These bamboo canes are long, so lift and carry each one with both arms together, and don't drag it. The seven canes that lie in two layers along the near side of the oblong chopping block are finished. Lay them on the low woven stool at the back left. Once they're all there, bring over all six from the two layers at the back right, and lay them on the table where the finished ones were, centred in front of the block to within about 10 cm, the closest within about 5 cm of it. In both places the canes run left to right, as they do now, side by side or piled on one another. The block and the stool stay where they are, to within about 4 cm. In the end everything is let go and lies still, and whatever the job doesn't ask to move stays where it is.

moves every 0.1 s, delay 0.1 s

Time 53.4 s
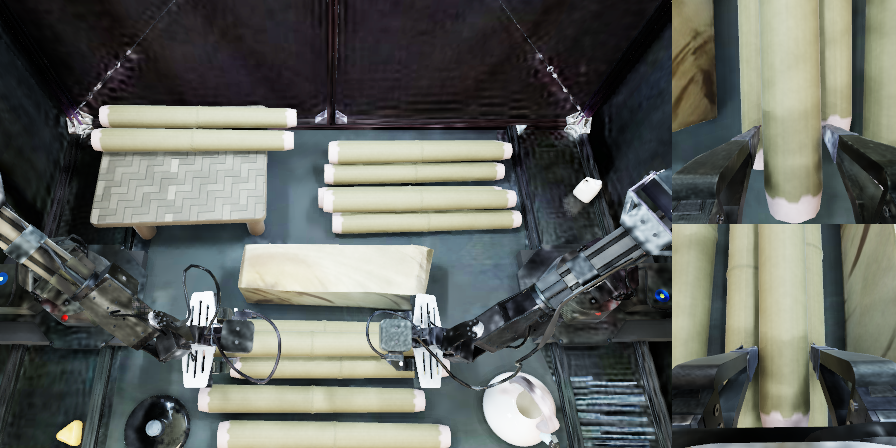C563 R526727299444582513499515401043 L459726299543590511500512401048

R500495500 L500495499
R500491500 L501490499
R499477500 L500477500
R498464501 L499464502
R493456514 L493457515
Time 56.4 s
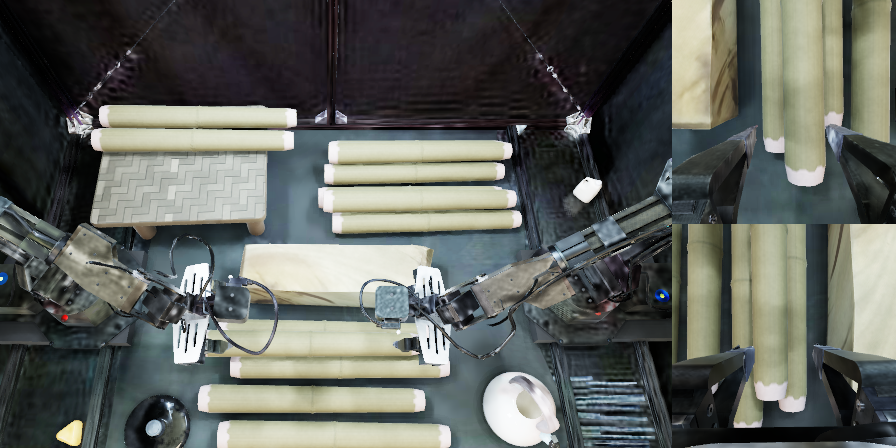C563 R529713301456590501499501400048 L461711301545589500500500400054

R509518492500499496500 L498515491
R507513495500500497500 L496510496
R507510498 L495507498
R507510499 L495506499
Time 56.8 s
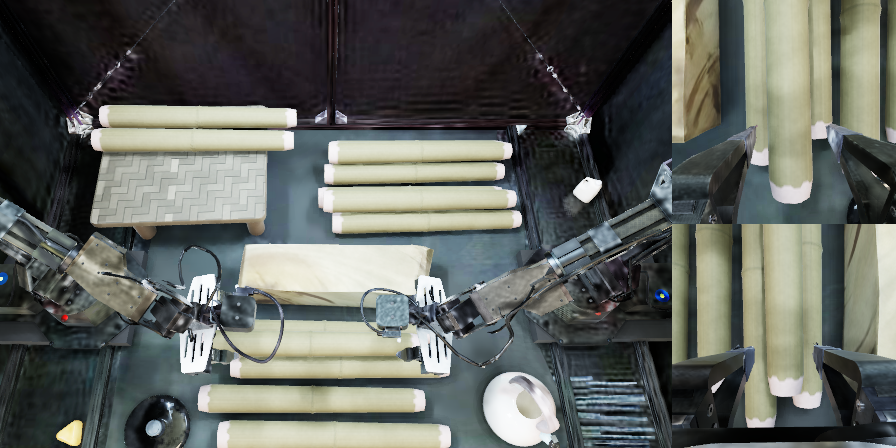C563 R530715299457590500499500400048 L462714299545589499500499400054

R507510499501499497500 L494506499
R506509499501499497500 L494506499
R505507499 L496505499
R503504500 L498503500
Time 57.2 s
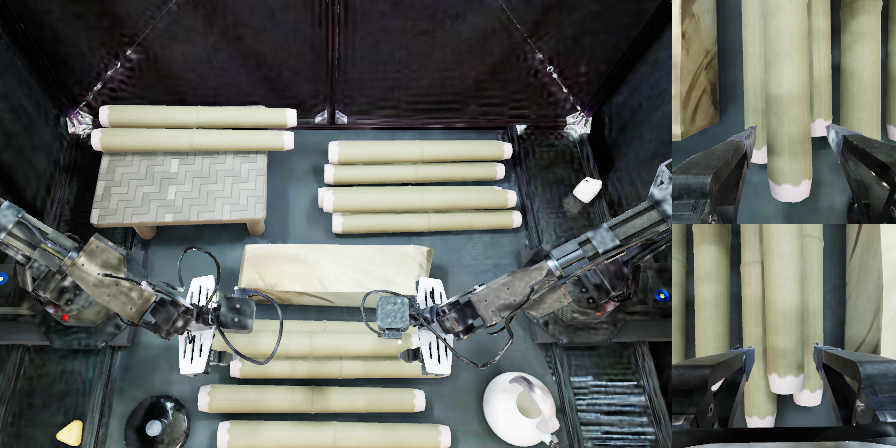C563 R531717299459591501499500400048 L461715299544590499500499400054

R502502500 L499501500
R502502501
hold
hold
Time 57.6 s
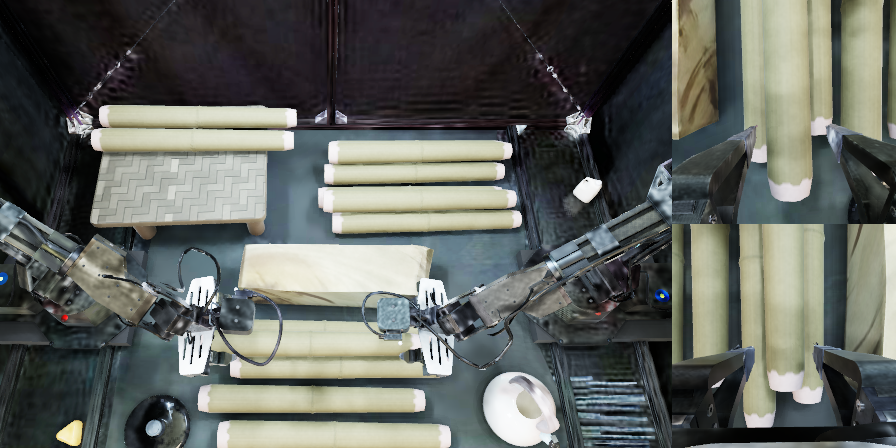C563 R532717299460591501499501400048 L460715299544590499500499400054

hold
R499505500 L499506500
R499510500 L499511500
R500519500 L500519500500500501500
R499524501 L501524500
